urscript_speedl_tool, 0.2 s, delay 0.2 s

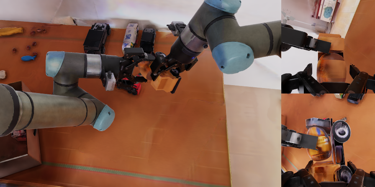R 40 645 462, -43 90 -2, 84 40 36, 78. L -3 646 493, 92 36 17, -31 92 -25, 86. Camera 856, -5 85 53, 100 5 0

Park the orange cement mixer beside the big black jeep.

speedl(in_tool([0.000, 0.000, 0.000, 0.00, 0.00, 0.00]), a=5) # right
rq_move(146) # right
speedl(in_tool([-0.001, -0.002, 0.009, 0.00, 0.00, 0.00]), a=5) # left
rq_move(6) # left
